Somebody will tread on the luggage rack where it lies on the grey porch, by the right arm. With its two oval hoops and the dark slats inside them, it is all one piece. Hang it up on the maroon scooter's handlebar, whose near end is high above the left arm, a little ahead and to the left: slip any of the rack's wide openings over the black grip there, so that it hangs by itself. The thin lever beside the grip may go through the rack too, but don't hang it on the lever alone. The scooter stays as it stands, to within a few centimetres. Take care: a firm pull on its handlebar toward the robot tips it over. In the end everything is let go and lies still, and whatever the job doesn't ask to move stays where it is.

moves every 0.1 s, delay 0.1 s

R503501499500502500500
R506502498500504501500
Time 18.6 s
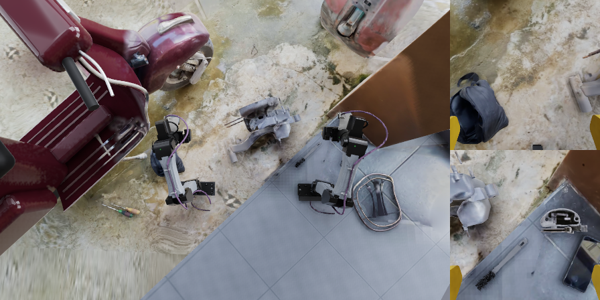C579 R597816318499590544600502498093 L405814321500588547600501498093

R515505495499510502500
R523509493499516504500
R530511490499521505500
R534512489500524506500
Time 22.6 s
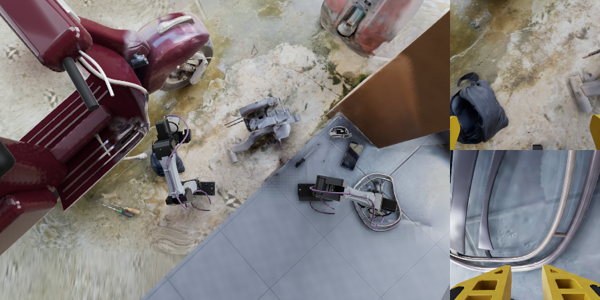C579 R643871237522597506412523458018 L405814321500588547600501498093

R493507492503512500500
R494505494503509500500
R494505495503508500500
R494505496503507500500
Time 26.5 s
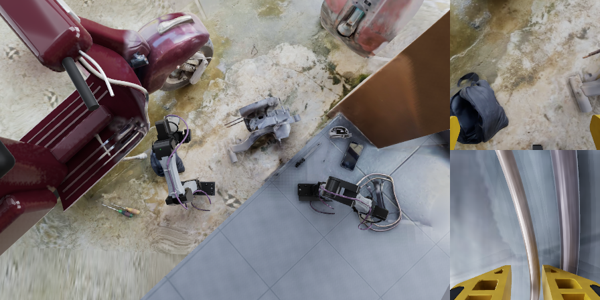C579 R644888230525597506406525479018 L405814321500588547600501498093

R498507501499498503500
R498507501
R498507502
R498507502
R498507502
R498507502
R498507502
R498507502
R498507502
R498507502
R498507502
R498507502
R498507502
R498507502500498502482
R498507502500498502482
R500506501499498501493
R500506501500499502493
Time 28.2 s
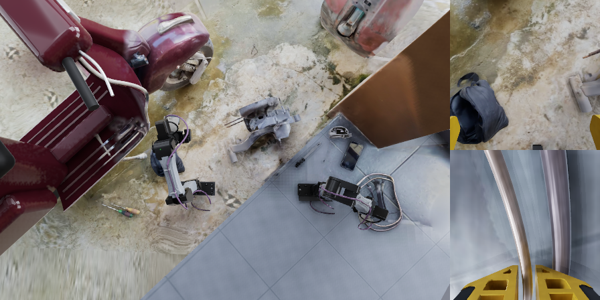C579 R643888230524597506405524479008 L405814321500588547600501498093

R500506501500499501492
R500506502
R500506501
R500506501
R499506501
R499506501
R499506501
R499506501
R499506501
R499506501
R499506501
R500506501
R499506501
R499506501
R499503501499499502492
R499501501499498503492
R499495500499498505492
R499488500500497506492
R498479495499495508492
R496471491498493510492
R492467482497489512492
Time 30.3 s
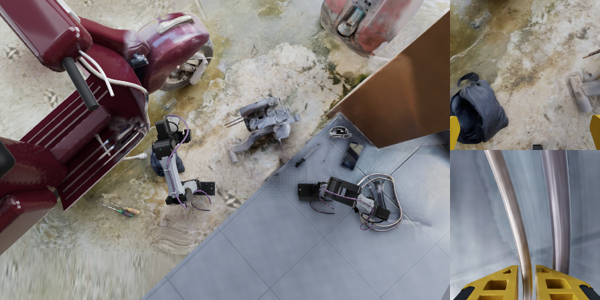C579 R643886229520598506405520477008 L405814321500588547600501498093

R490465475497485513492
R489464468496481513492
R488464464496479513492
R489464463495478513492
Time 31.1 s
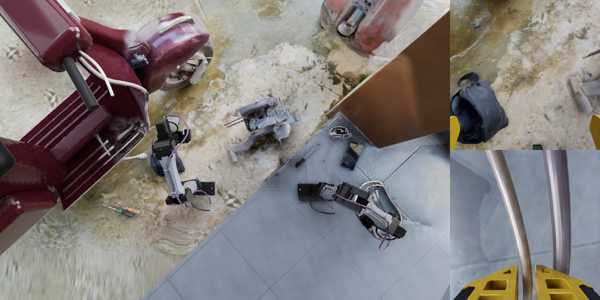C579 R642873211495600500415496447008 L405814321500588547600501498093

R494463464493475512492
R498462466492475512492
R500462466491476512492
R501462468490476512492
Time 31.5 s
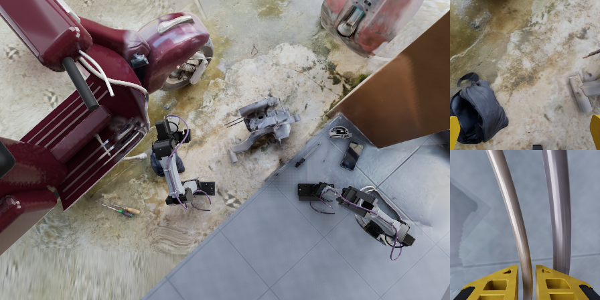C579 R643867200486599491430484430008 L405814321500588547600501498093

R501462469490477512492
R503461470489477511492
R504460472488477511492
R506460475487477511492
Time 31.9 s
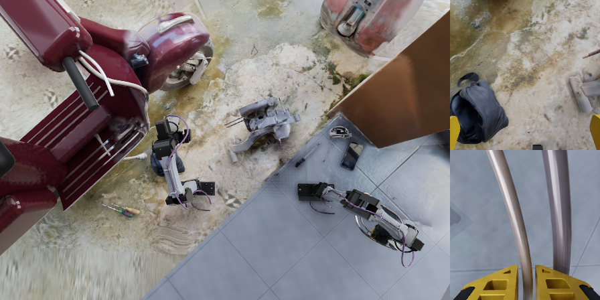C579 R647861191482596479447472420008 L405814321500588547600501498093

R508460477486476510492
R511460479485476510492
R512460480485476509492
R514460480483476508492
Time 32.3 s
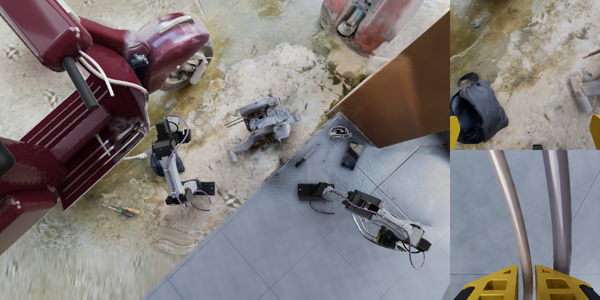C579 R651856186481592466467461414008 L405814321500588547600501498093

R516460480482477507492
R518459482480477506492
R517457484478477506492
R515455486477477505492
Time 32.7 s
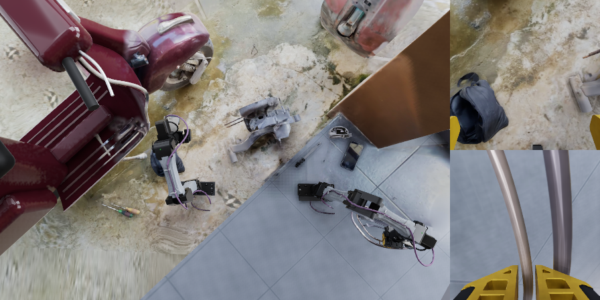C579 R657853184485587454487452413008 L405814321500588547600501498093

R513454488476477504492
R510454491475478502492
R509454491474479501492
R508453493473480500492
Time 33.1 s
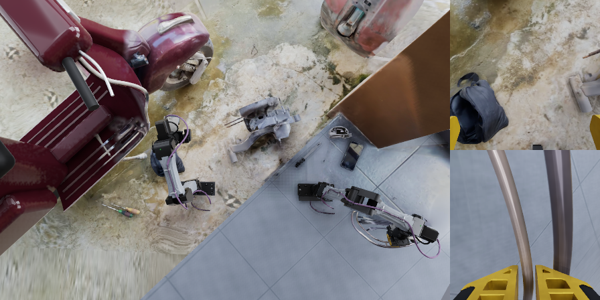C579 R662849184496581442507442419008 L405814321500588547600501498093

R510451493472481499492
R512448497472481498492
R513444499472482497492
R514439503472482496492
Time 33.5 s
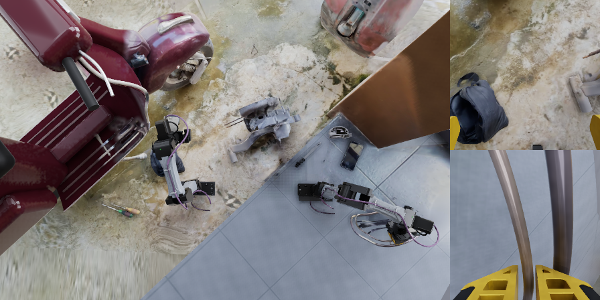C579 R665846187510572432523431431008 L405814321500588547600501498093

R514435507472482495492
R513430510472482494492
R513426512472483492492
R511422516473483489492
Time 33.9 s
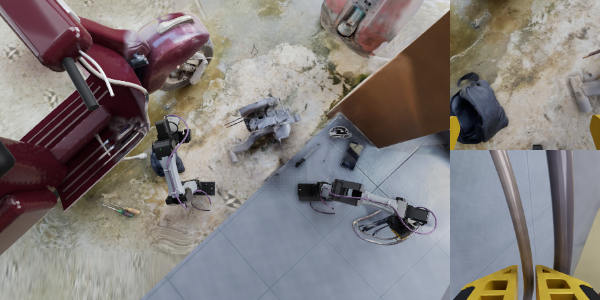C579 R669841194526563427539424448008 L405814321500588547600501498093

R508427507477490487492
R507422510478490484492
R506426501481496482492
R506428497483499480492
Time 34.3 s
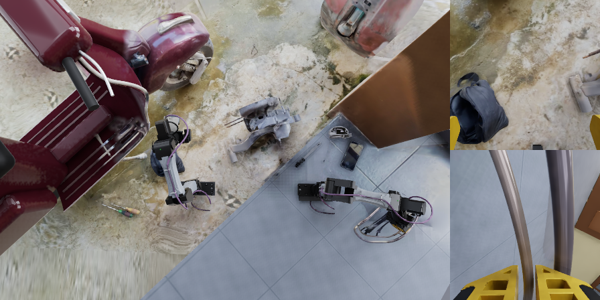C579 R670837201537558428551422464008 L405814321500588547600501498093

R506421504483497478492
R506422501484499476492
R506423499485500475492
R506425492487504475492
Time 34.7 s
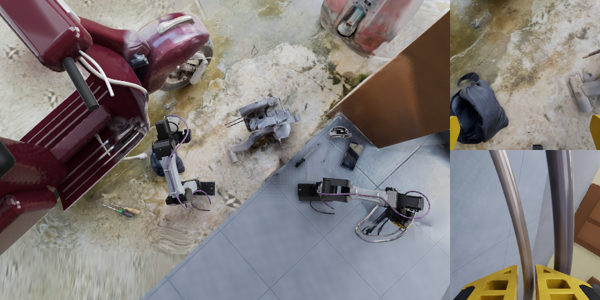C579 R671835205542556429556422472008 L405814321500588547600501498093

R506420501485499474492
R505422501486499475492
R505423500486500474492
R505425493488503474492
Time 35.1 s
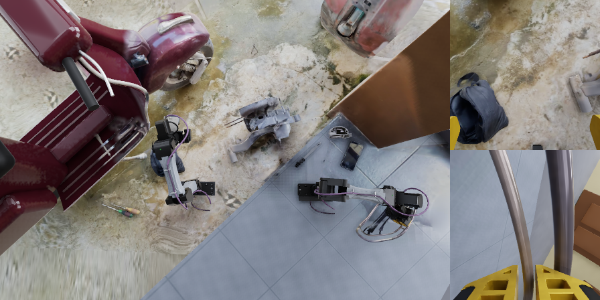C579 R671833208547554430557421477008 L405814321500588547600501498093

R505424497488502474492
R505426497488502474492
R505427496489503474492
R504428493489504474492
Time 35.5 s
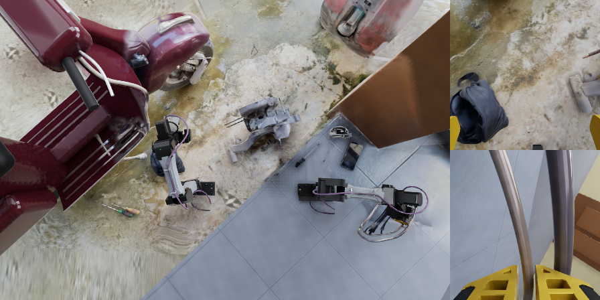C579 R671832210549553431558421480008 L405814321500588547600501498093

R504429491490505474492
R504424497489502473492
R504424497489502473492
R504427496489502474492
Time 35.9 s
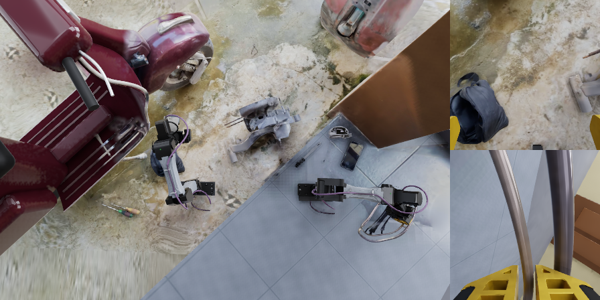C579 R671830210551552431557420482008 L405814321500588547600501498093

R505435494491504475492
R505440493491504477492
R505442493492505477492
R505442493492505477492
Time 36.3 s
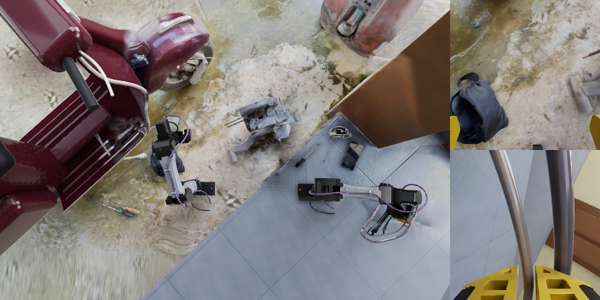C579 R671827211553549431555418484008 L405814321500588547600501498093

R505444493493505477492
R506450493494504479492
R508460495496503483492
R510469497497502486492
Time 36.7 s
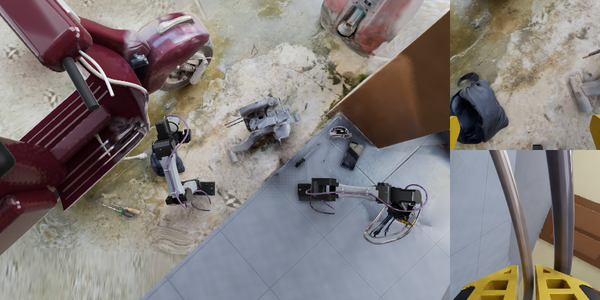C579 R670819210555541427547413487008 L405814321500588547600501498093

R510478498499500489492
R509486500500499491492
R508492501500499494492
R506496501501499496492
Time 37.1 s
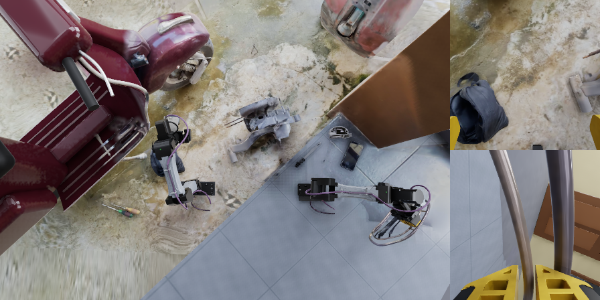C579 R671813209557535425540409488008 L405814321500588547600501498093

R505498501
R504500501
R503501501
R503502501
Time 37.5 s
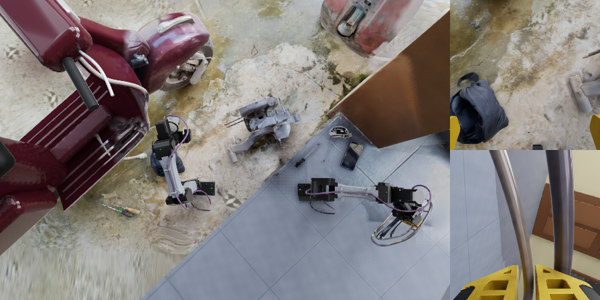C579 R672812209558533425537408488008 L405814321500588547600501498093

R503503501
R503503501
R502503501
R502503501
R502502500
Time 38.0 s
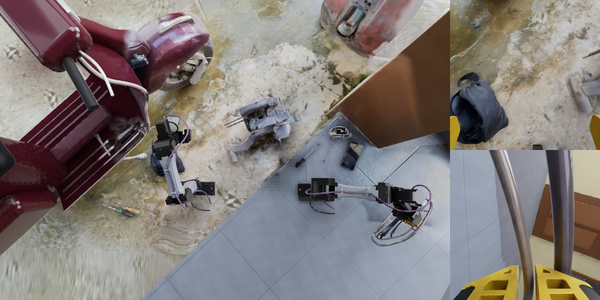C579 R672812209558533426537408488008 L405814321500588547600501498093

R501502500
R501502500
hold
hold
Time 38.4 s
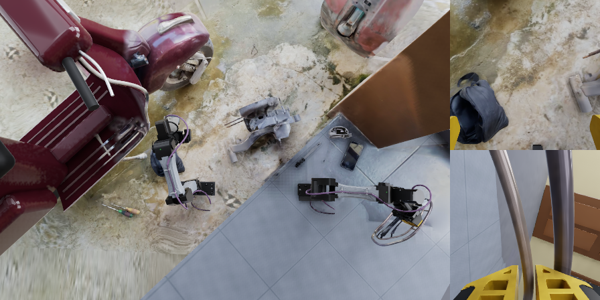C579 R672813209559534426537408488008 L405814321500588547600501498093

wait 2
R499499504500498501492
R497498508500496501492
R494495521501491503492
R490492532503485505492
R484488542504481507492
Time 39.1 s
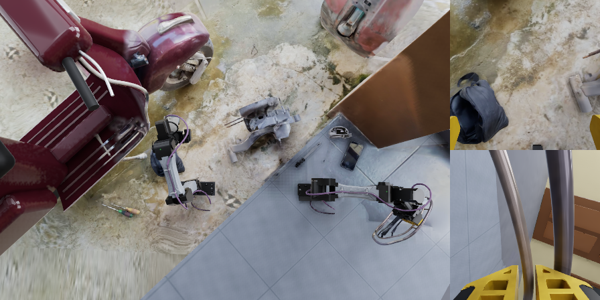C579 R673813212561534429538408489008 L405814321500588547600501498093

R477486546504479508492
R476489537503482508492
R476495536503482510492
R476500537502481513492
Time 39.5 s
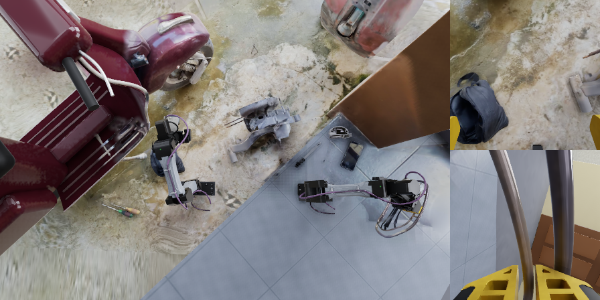C579 R670805226575538445540409492008 L405814321500588547600501498093

R478504534501483513492
R477503538501480512492
R476501539501479511492
R477502532500482510492
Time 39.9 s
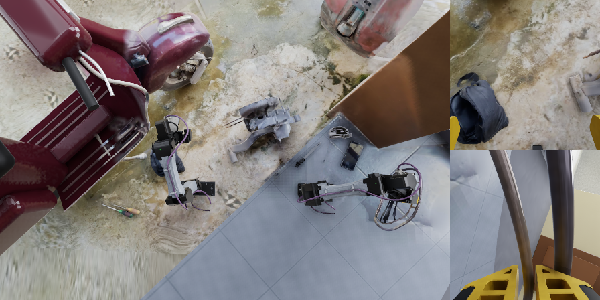C579 R667803237580543458546411497008 L405814321500588547600501498093

R477501535499480508492
R476501537498479506492
R478503531497482506492
R478501533497480505492
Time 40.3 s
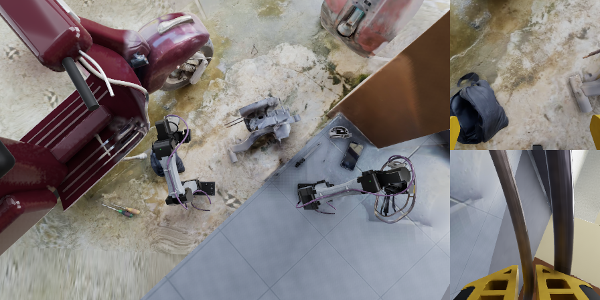C579 R663801248586545475548412506008 L405814321500588547600501498093

R478499534497479504492
R480500528497482504492
R479500532497480504492
R479499535497478503492
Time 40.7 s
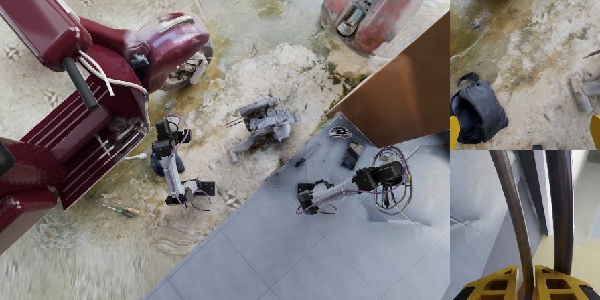C579 R660799259589545491546412514008 L405814321500588547600501498093

R481501530496481503492
R478500532497479503492
R476498533497478503492
R477499527497481502492
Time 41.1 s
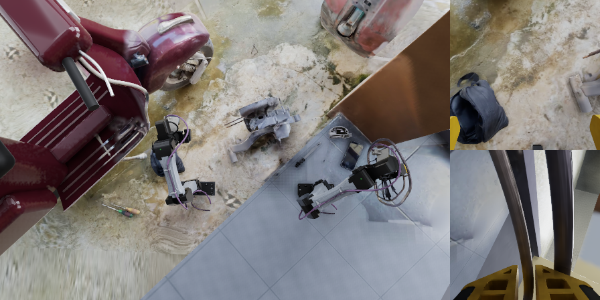C579 R656797270589545507542412523008 L405814321500588547600501498093

R473498529497479502492
R470498530497478502492
R472499525497481502492
R470499527498479501492
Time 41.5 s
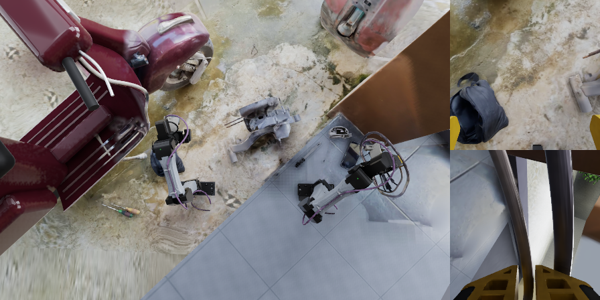C579 R650794280587544524536412531008 L405814321500588547600501498093

R468499528498478501492
R471500524497481501492
R469498527497479501492
R468497528497478501492
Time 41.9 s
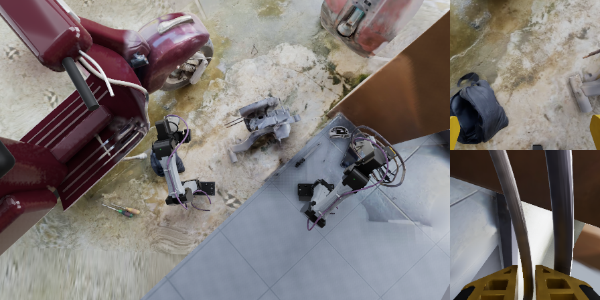C579 R642791289581543540529411536008 L405814321500588547600501498093

R472498523497481501492
R469499525497479501492
R467500526497478501492
R470503522496480501492
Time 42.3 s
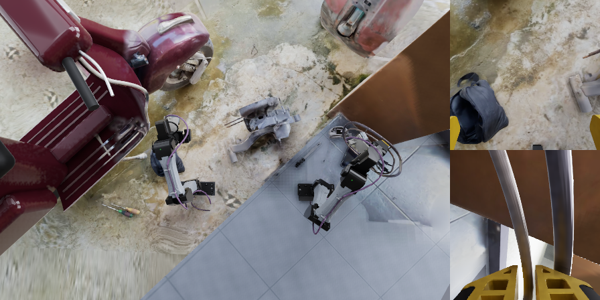C579 R634788297574541554520410540008 L405814321500588547600501498093

R466502522496478501492
R463500521496477501492
R466501518496480501492
R463500519497478501492 L501500500
